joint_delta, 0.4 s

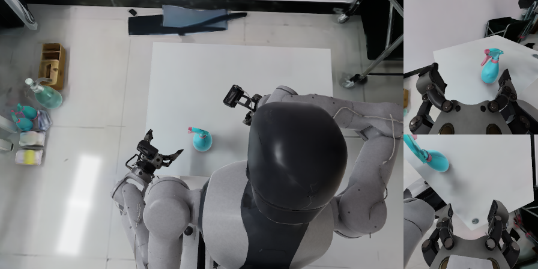R joints 0 -62 9 -118 -17 28 88, 342 -2 266, 24 20 -95, 86 -49 11, 85. L joints 132 -88 -120 -116 90 -53 28, 254 290 186, 86 -50 -8, -50 -87 0, 121. Camera -45 154 1414, 25 1 -97, 4 -100 0

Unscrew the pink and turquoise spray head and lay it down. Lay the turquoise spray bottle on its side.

R562258418704591441502481 L534576608611604610690500
